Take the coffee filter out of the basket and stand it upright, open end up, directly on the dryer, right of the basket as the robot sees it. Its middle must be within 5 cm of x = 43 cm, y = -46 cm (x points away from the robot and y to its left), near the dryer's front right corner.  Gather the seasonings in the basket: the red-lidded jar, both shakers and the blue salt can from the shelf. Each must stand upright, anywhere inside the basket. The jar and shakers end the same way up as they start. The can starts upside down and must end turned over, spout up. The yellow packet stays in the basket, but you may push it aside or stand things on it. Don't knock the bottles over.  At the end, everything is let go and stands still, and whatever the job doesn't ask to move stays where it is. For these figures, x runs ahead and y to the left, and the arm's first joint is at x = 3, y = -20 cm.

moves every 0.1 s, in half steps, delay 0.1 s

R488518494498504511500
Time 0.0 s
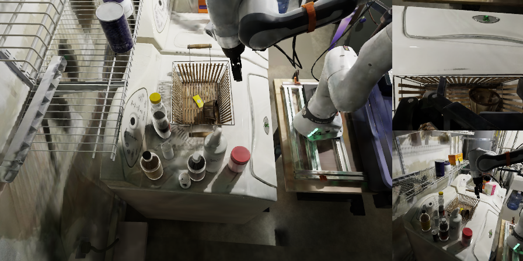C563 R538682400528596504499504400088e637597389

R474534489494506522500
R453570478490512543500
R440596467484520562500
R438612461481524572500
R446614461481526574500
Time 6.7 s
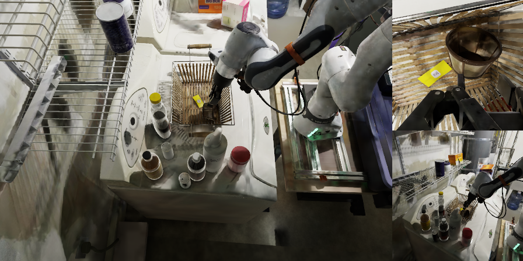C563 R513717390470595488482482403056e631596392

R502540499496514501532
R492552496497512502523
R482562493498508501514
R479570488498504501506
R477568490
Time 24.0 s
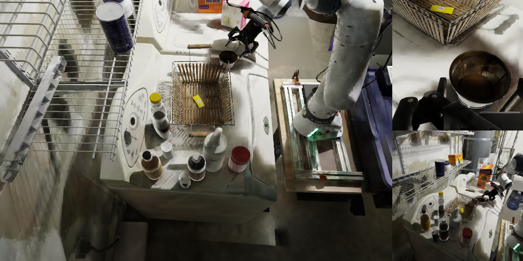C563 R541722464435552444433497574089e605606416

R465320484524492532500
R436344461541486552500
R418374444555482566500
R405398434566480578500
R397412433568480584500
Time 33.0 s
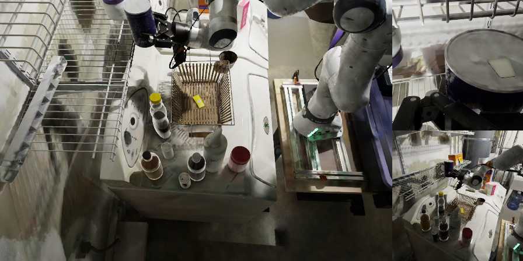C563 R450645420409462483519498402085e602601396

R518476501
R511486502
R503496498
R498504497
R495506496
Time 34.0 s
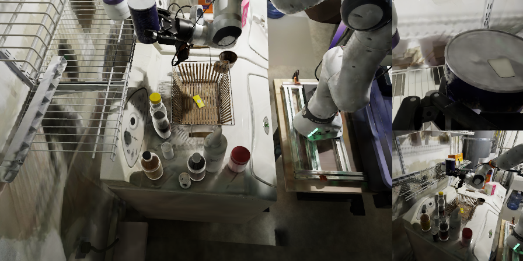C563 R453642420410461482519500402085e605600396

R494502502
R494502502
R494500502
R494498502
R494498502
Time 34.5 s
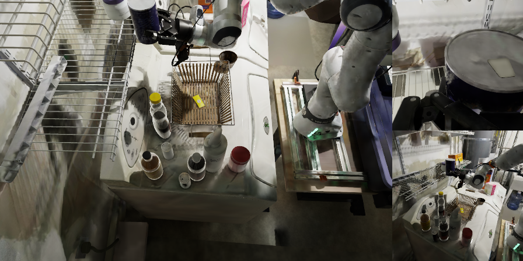C563 R453642420410461482519500402085e605600396

R494496502
R496498501
hold
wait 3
R508502497490494493490
R514506495480490487490
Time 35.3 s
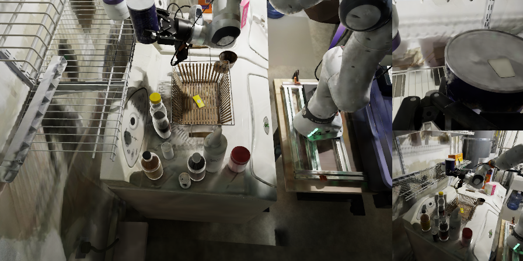C563 R452642420410461482519500402085e605600396

R529512486461478472490
R544514475447468460490
R559512468436462451490
R572508466428460447490
R581512464424458445490
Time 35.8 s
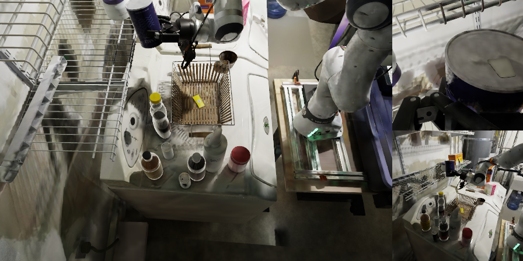C563 R455647417406477476531466412085e610599397

R585516463421458442490
R586522465420458440490
R584524465420460440490
R581528464420462437490
R580532463421464435490
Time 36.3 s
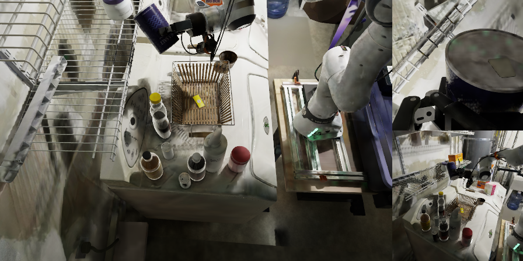C563 R466651412409496458528419448085e620597397

R578536457421468432490
R578538454421472429490
R577544452425476427490
R576548451427478423490
R574552449430482417490
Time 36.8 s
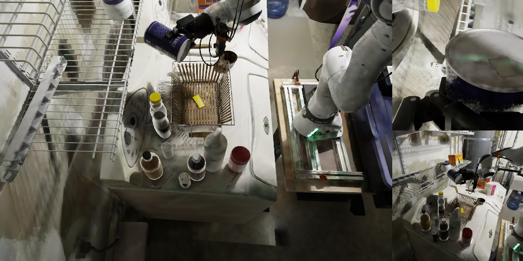C563 R474658406419511443496401487085e623597398

R572556449433484415490
R569562448440488410490
R566566448443490408490
R562572449447492402490
R557576450450494400490
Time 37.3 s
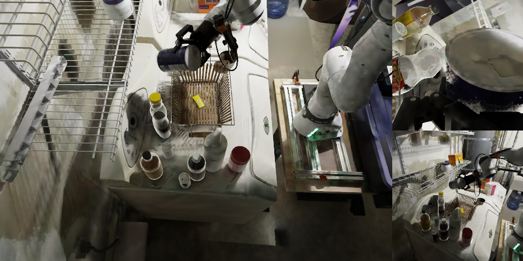C563 R485671397436530429441422521085e622597398

R553580450451496399490
R548580451453496398490
R542582453457496402490
R538586457460494407490
R526596465469496428490
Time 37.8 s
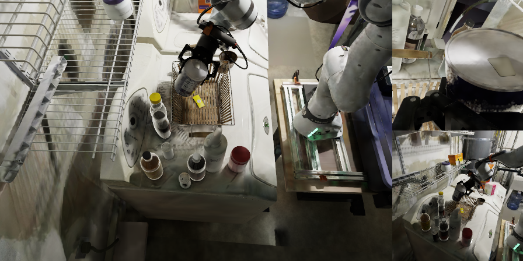C563 R493686388459541418409475533085e613599398

R518602471478496447490
R510606477485496466490
R507604480488498477490
R501596482489500486490
R497588482490500493490
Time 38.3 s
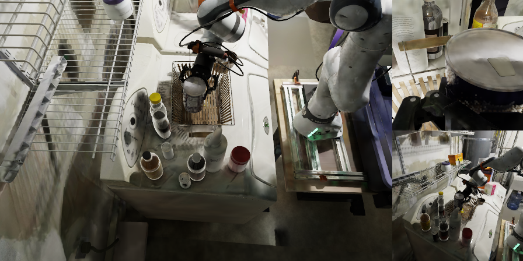C563 R495705384469544415405497533085e600602398

R498570487490500497490
R497556492492500499490
R498540494490502500490
R499528496491502502490
R501512494490502500490
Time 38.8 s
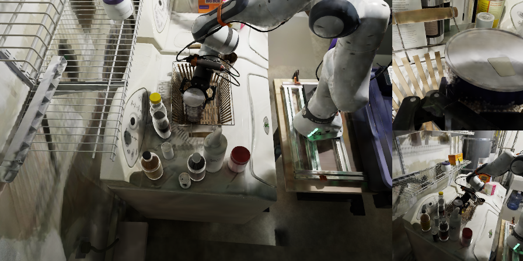C563 R495719383471544415405499532085e590607398

R502500493490502500490
R502496493493502500490
R504496492493502500490
R505496494492502499490
R505496494492502499490
R505496494492502499490
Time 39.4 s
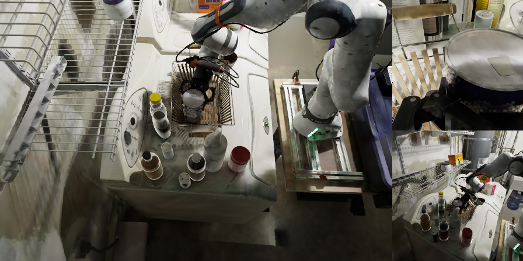C563 R494721383470542414405499532085e588608398

R506498495
R506498495
R506498495
R505500496
R505500496
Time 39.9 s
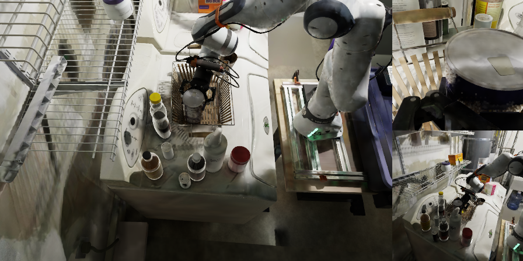C563 R494720383470540413406500533085e588609399

R504500499
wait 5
R503498500503500500514
hold
hold
hold
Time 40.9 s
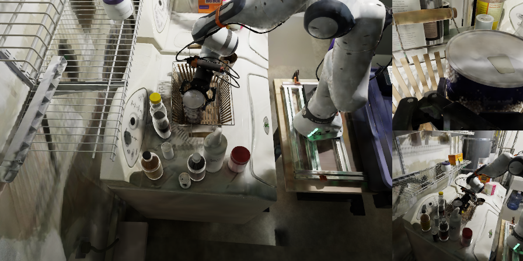C563 R495720382470540413406500533089e588608399

hold
R500504503
R502490513
R508476524
R512454536
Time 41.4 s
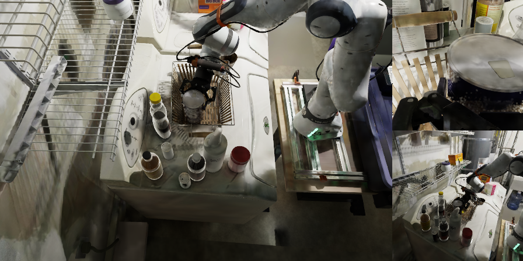C563 R495719382469539413406500533089e590608399

R518438544
R520414543
R520394537498498494500
R521364522501498492500
R519340508507498490500
